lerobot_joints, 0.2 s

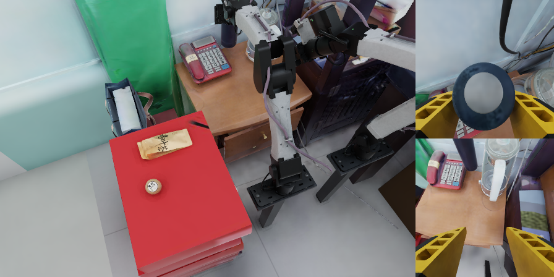R joints 16 74 58 -32 6 4, 351 -65 194, 66 10 -74, 17 -99 2, 63. L joints -5 128 121 -34 12 10, 608 60 208, 72 -27 -64, -36 -93 0, 63. Camera -241 468 916, 48 -16 -86, -38 -92 -4
{"right_j1.pos": 16.0, "right_j2.pos": 74.4, "right_j3.pos": 57.9, "right_j4.pos": -31.8, "right_j5.pos": 5.6, "right_j6.pos": 3.8, "right_grip.pos": 67, "left_j1.pos": -5.2, "left_j2.pos": 128.3, "left_j3.pos": 120.8, "left_j4.pos": -33.6, "left_j5.pos": 12.0, "left_j6.pos": 10.2, "left_grip.pos": 67}

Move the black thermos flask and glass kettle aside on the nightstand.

{"right_j1.pos": 17.3, "right_j2.pos": 72.0, "right_j3.pos": 58.6, "right_j4.pos": -31.2, "right_j5.pos": 3.2, "right_j6.pos": 2.3, "right_grip.pos": 68, "left_j1.pos": -6.1, "left_j2.pos": 136.0, "left_j3.pos": 129.2, "left_j4.pos": -37.5, "left_j5.pos": 13.4, "left_j6.pos": 12.7, "left_grip.pos": 61}
